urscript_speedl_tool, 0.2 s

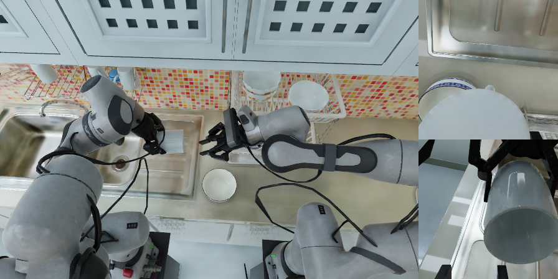R -33 750 426, -86 51 0, -7 -13 99, 37. L -183 785 468, 39 92 3, -5 -1 100, 80. Camera 1105, -1 85 52, 100 2 0

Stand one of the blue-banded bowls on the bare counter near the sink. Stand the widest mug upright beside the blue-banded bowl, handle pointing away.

speedl(in_tool([0.023, 0.010, 0.007, -0.01, -0.05, 0.03]), a=5) # right
rq_move(150) # right
speedl(in_tool([-0.015, -0.004, 0.008, -0.01, -0.06, -0.07]), a=5) # left
rq_move(142) # left
